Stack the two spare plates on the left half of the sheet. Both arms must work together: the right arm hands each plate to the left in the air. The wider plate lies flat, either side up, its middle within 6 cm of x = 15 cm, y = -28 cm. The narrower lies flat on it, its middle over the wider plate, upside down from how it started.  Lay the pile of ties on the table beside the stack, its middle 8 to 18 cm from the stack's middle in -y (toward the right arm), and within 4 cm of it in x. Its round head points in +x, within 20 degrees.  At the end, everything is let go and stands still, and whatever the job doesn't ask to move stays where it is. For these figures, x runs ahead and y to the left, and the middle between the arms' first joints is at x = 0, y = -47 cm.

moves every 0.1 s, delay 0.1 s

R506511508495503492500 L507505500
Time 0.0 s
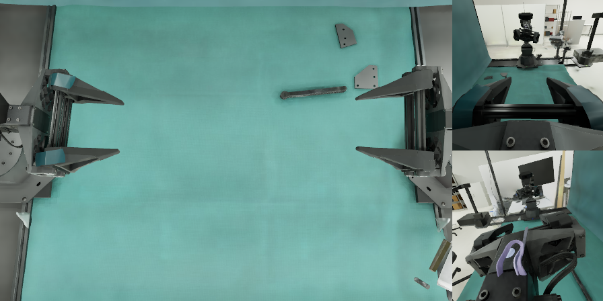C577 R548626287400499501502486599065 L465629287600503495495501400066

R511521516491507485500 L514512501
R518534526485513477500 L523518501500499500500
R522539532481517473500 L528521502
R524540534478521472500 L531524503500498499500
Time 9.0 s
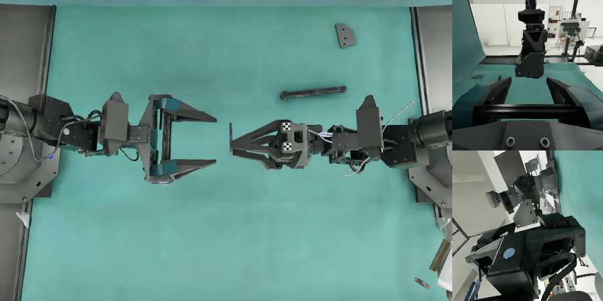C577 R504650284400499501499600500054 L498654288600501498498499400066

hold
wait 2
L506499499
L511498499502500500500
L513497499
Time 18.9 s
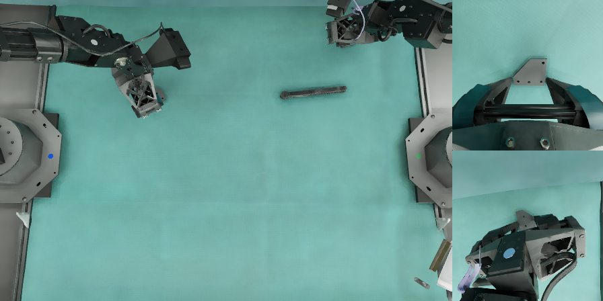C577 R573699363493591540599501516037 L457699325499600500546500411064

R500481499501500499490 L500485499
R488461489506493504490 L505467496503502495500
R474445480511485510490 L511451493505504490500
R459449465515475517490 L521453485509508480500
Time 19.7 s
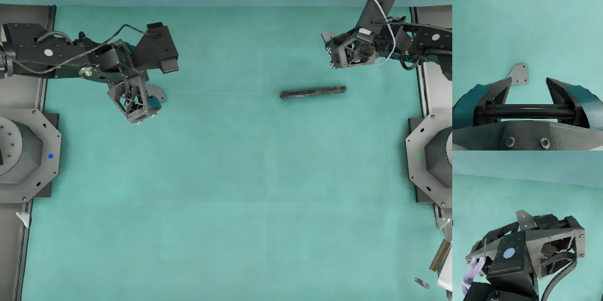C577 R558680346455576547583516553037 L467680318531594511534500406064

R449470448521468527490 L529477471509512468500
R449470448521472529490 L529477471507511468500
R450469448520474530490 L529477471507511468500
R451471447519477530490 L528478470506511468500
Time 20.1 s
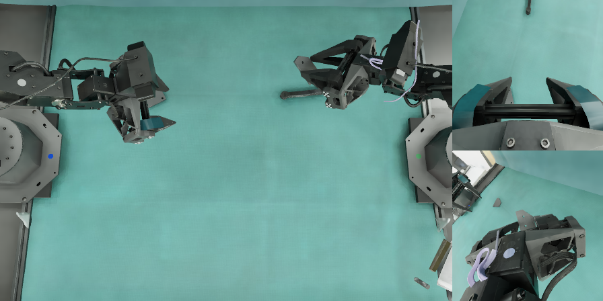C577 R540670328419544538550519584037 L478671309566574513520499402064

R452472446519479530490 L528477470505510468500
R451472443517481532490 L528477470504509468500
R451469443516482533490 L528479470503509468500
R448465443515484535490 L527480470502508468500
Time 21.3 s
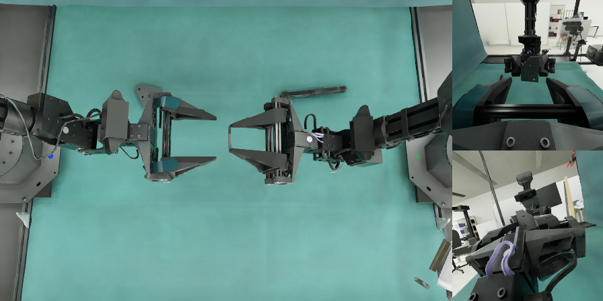C577 R505652288408462502501501600037 L498654289600502499499500400064

R499493496 L500500496
R500495497 L500500497
R499496498
R500497498
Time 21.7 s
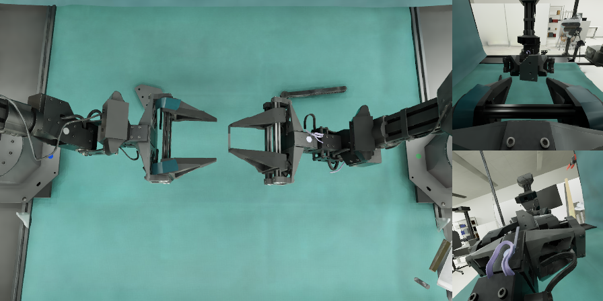C577 R504651288408460501501501600037 L498654288600501498498499400064

R500498499
hold
R500498500
hold
L508503500501500500488
L516506500502500500488
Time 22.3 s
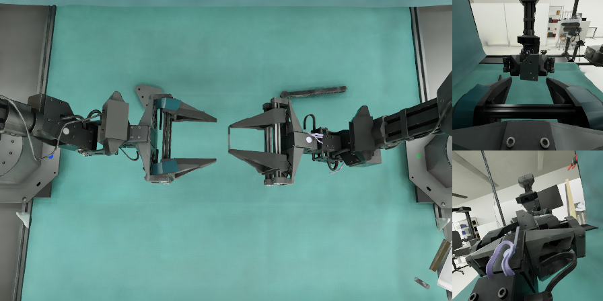C577 R504651288409459501501501600037 L498654288600501498498499400062

L518505500501500500493
L516502500
L512500500
L509500500
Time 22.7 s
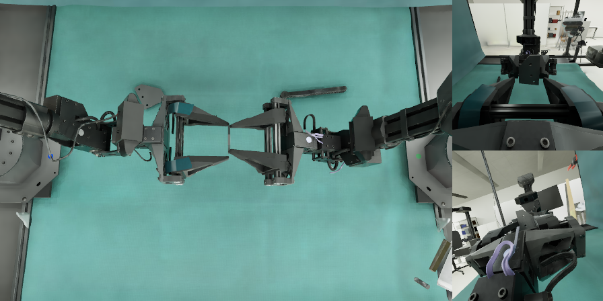C577 R504651288409459501501501600037 L504655288600501498498499400054

L505501500
L502501500
hold
hold
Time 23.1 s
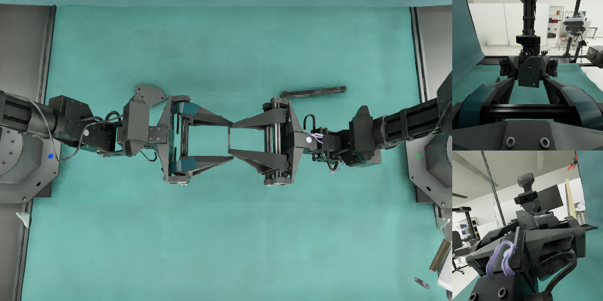C577 R504651288409459501501501600037 L505656288600501498498499400054

hold
L501501500501500500460
L501500500501500500460
L501499500501500500460
L500500500501500500463
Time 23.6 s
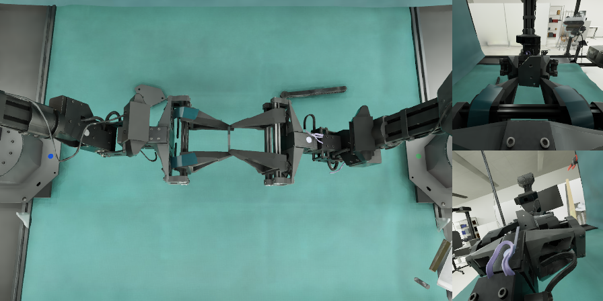C577 R504650288409459501501501600037 L506656288600501498498499400038

L501499500501500500463
L501499500501500500463
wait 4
R500500499500500500529
R500499500500500500529
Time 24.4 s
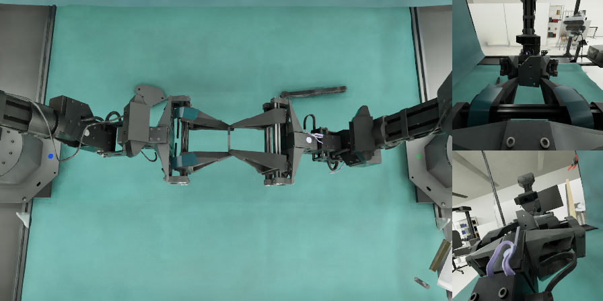C577 R504650288409459501501500600039 L506656288600501498498500400038

R500500500500500500525
R500501500500500500507
hold
hold
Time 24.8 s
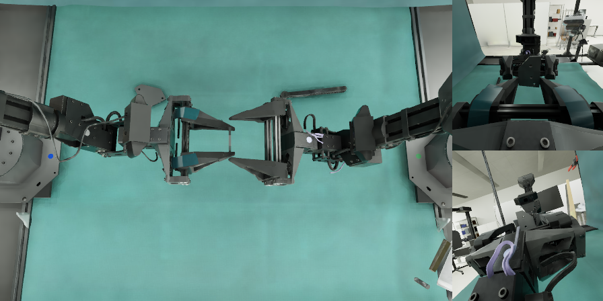C577 R504650288409459501501500600065 L506656288600501498498501400038

hold
R516509502500501497500 L487503504499499505490
R532516503501502495500 L475506508499498510490
R539524512504505482500 L467511517499496518490
R538526520508508471500 L466515524499494525490
R533526527509509464500 L466520530498492529490
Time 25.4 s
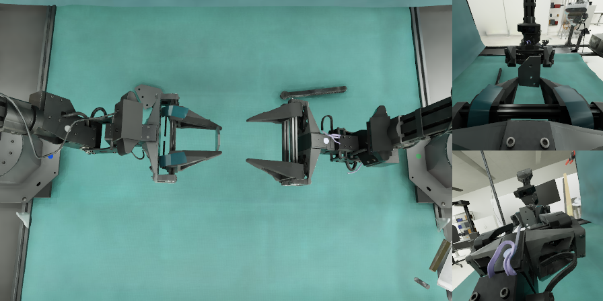C577 R513655289405470502503497600065 L499658290599516499499501400038

R531528530509510462500 L466521530497491531490
R529530529508509460500 L466521529496491531490
R529532528506508459500 L466520528495491530490
R529532528505507459500 L469517528495490529490
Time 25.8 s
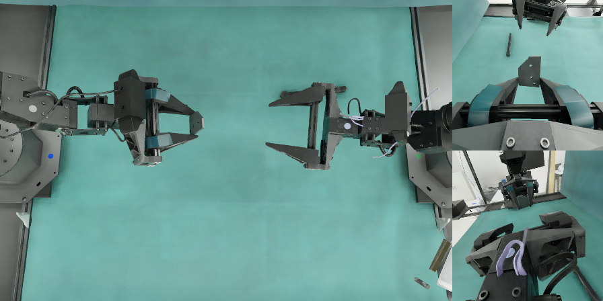C577 R522662298401512512510483598065 L488666299586551507508500400038

R530532528504506459500 L470516529495490529490
R528528529502505460500 L469516528494489529490
R527525529500504461500 L469515528493489529490
R527524529498503461500 L470514528493488529490
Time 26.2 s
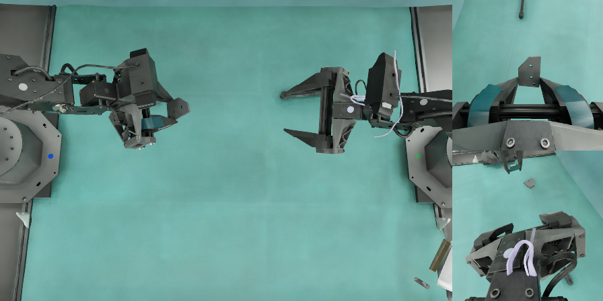C577 R532671307419556519505474597065 L477672308561578511519499402038

R527523528497502461500 L469516527492487529490
R526523528493502461500 L468518527491487529490
R526525527492502461500 L468517527490486528490
R527525527489501461500 L469522527489486528490
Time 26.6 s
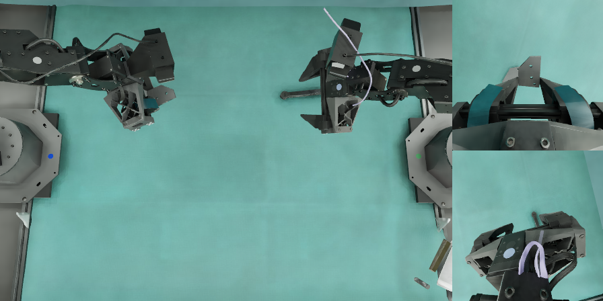C577 R542679316453586518496478597065 L466677316529595510532500405038

R528524527487501462500 L470528526488486527490
R523520523488501470500 L479530518491490519490
R518515518490501477500 L488529511495493510490
R510509510494500487500 L495518504498497504490
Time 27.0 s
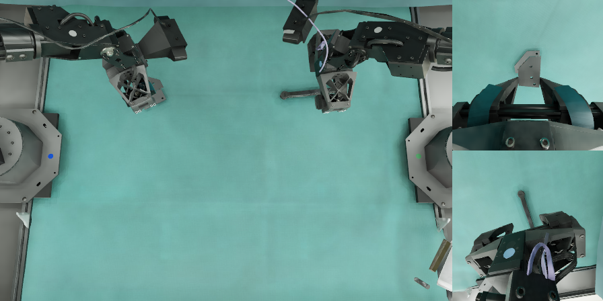C577 R550685324491599506491493599065 L458687324501600501544500410038

R505506505496500494500 L497509502
R502504503 L497504501
R501503502 L496503501
R501503502 L496502501
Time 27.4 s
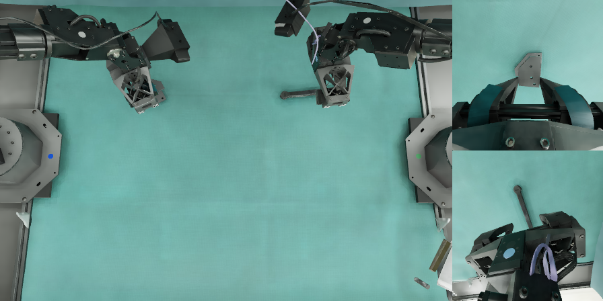C577 R552686326498600502490497599065 L458690324500600500544500410038

R501503502 L496502501
R501503502 L496502501
L497502500
L498501500
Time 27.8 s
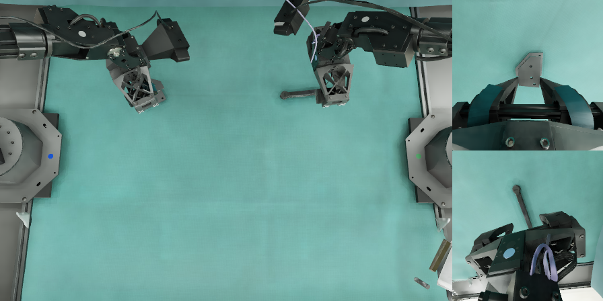C577 R552687326499600501491498600065 L458690325499600500545500411038

L498501499
hold
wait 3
R500510497500500500478 L499503497
R501520495500501500478 L498506495
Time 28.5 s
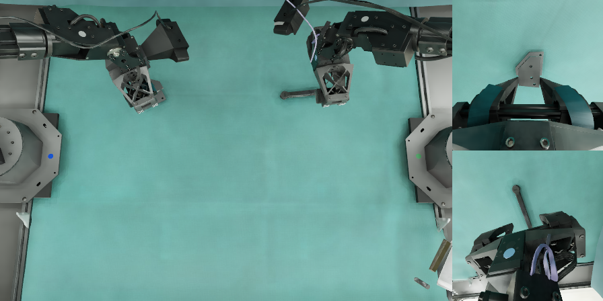C577 R552687326499600501491499600061 L457690324499600500546500411038

R502525494500500499486 L499512495
R504525494 L500516496
R503520494 L502515497
R502516495 L503512498
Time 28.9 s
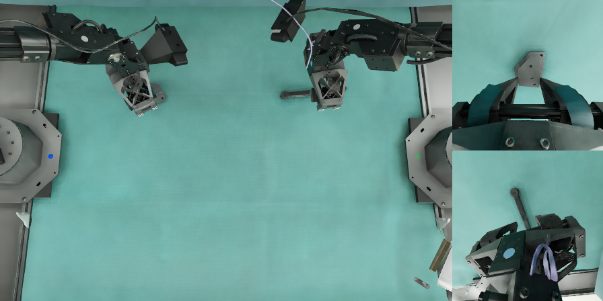C577 R551694326498600502491498600043 L456694324499600500547500412038

R502512495 L503509498
R501510495 L504507498
R502507495 L503504498
R503505495 L503502498
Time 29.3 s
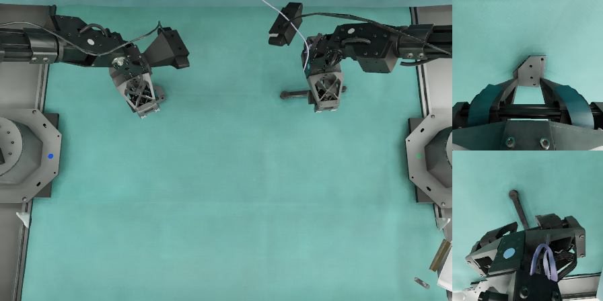C577 R551697327498600502491498600043 L457697324499600500547500412038

R503503495 L503500498
R503502495 L502499498
R503502495 L503499498
R503502495 L502499498
R503502496 L502499498
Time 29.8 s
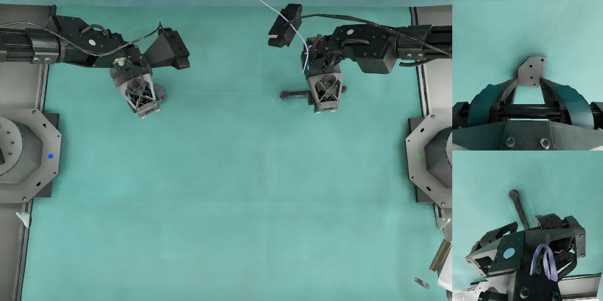C577 R551698326499600501491498600043 L457698324498600500547500412038

R502501497 L502499499
R501501499
hold
hold
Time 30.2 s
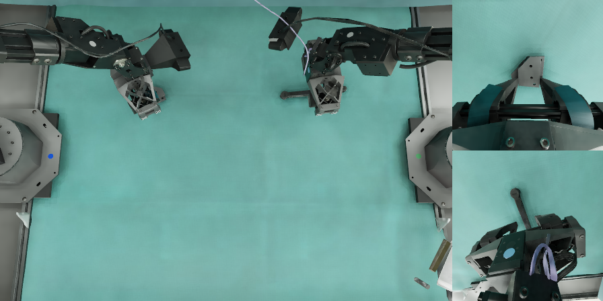C577 R552698325499600501490499600043 L457698324499600500546500411038

hold
R500499500501500501460 L500500500500500500515
R500500500500500500460 L500500500500500500515
R500499500500500500471 L500500500500500500513
R500499500500500500490
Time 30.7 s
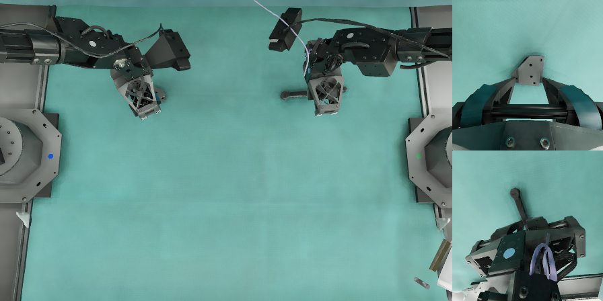C577 R552699325499600501491499600009 L457698324499600500546500411051

R499499501500500501493
R499499501500500501493
R499499501500500501493
R500490501 L500492500
R499480501 L500485500
R487462502501509501493 L496467498503500495500
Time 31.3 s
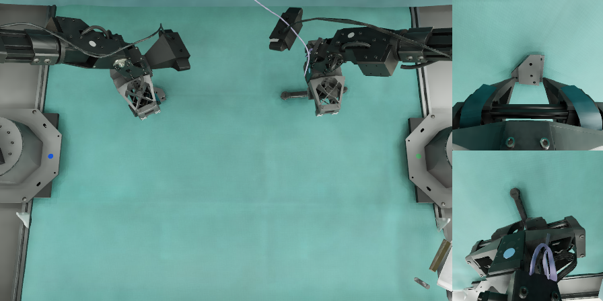C577 R552697325500600501491499600008 L456697323498600499546500411051

R475448503501518501493 L492453496505500490500
R451460502501535501493 L476457488509500482500
R434477502501548501493 L462469482512500476500
R425493502501554500493 L456478479515500472500
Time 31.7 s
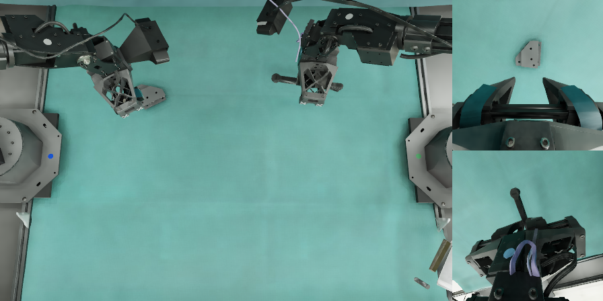C577 R542684326499600502523499597008 L451683321512599506546500411051

R425499501500555500493 L454483478515501471500
R425499502500556501493 L463489482512501477500
R426498503501556501493 L472493487509500483500
R427503502500555501493 L485499493504500492500
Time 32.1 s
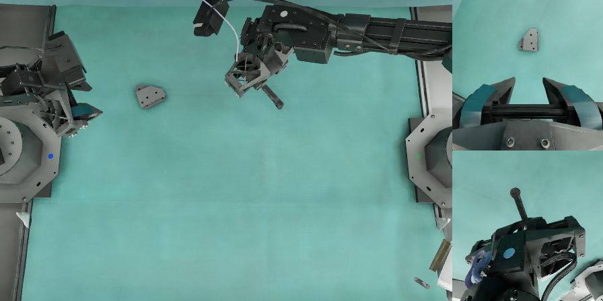C577 R517683326500600501583499556008 L437676314544587522545500411051

R429507502500554501493 L493502497
R450519501501536501493 L497504500
R470527501501519501493 L499504500
R486523501501506501493 L499504501
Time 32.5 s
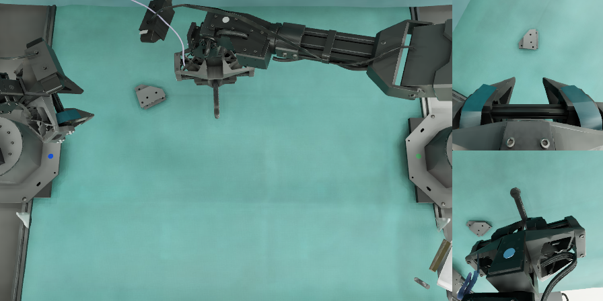C577 R496689327501600500600499502008 L434675313549584524545500411051

R492514503501502502493 L499504501
R494507503 L499503501
R496505503 L500502501
R498502502
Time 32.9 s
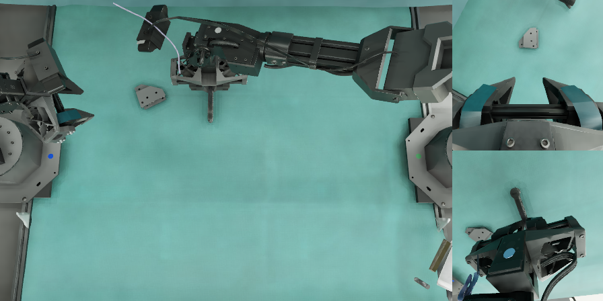C577 R494695327500600500600500499008 L434676313548584524545500411051

R498500502
hold
hold
R499498501
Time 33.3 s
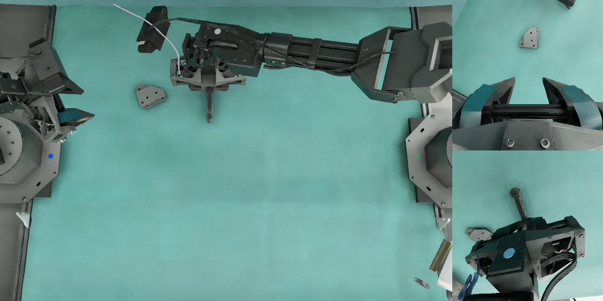C577 R494696327500600501600500499008 L434676313548585524545500411051

R499498501
R499498501
R499498501
R499498501
R500498501
R499498501
R499498501
R499498501
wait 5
R500498501500500500540
R500498501500500500540
R499499500500500501536
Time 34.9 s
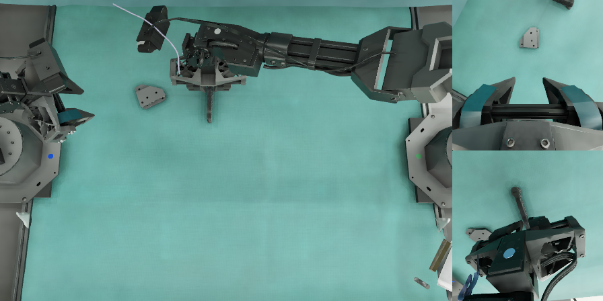C577 R494696327500600501600500499025 L434676313548585524545500411051

R500500500500500500517
R500500500500500500505
hold
hold
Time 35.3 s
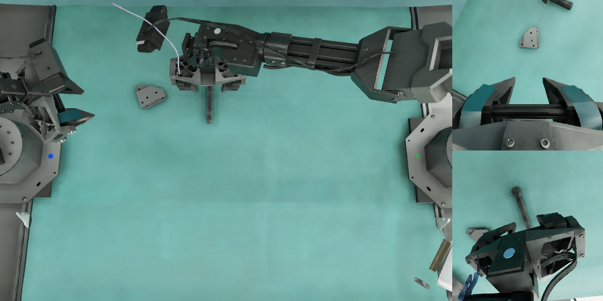C577 R494696327500600501600500499052 L434676313548585524545500411051

hold
R501489500
R501478499
R516457495
R531440491
R553441486
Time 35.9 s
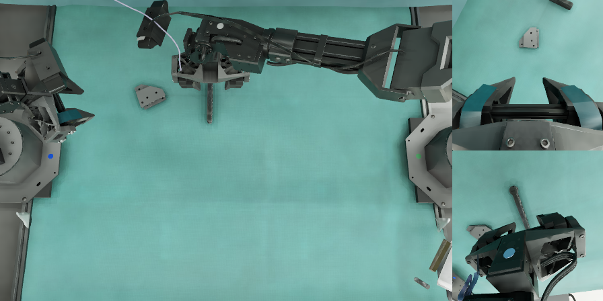C577 R497688326500600501600500499052 L434676313548585524545500411051

R569454481
R561471484
R549481487
R529494493
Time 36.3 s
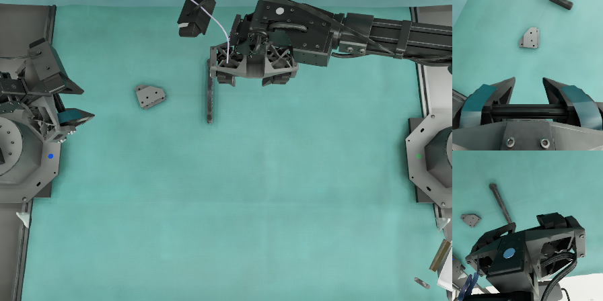C577 R516671320498600501600502498052 L434676313548585524545500411051

R515500497
R507504499
R505505500
R504504500
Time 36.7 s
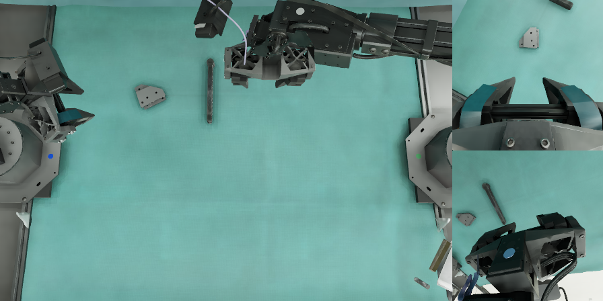C577 R520670319498600501600502498052 L434676313548585524545500411051

R504504500
R503503501
R502502501
hold
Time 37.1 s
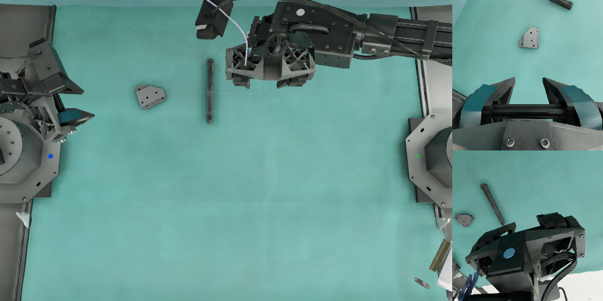C577 R521670319499600501600501498052 L434676313548585524545500411051

hold
hold
hold
hold
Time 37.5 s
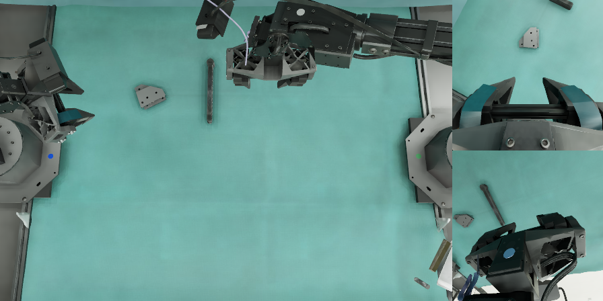C577 R521671319499600501600501498052 L434676313548585524545500411051

hold
hold
hold
hold
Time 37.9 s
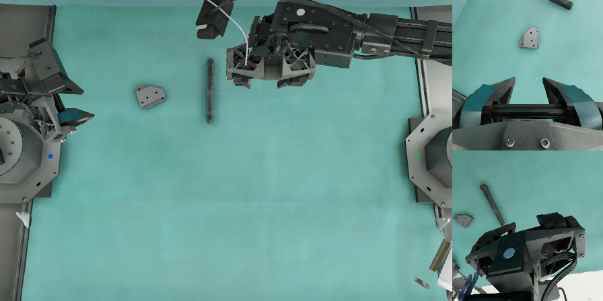C577 R521671319499600501600501499052 L434676313548585524545500411051

hold
hold
hold
hold
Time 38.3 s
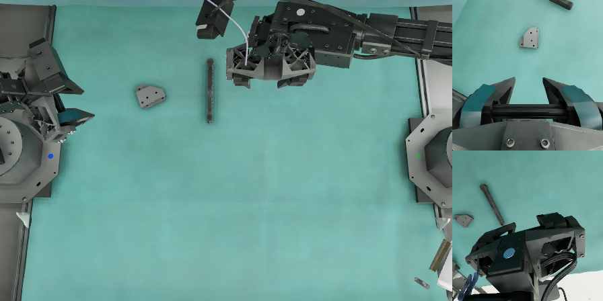C577 R521671319499600501600501499052 L434676313548585524545500411051

done
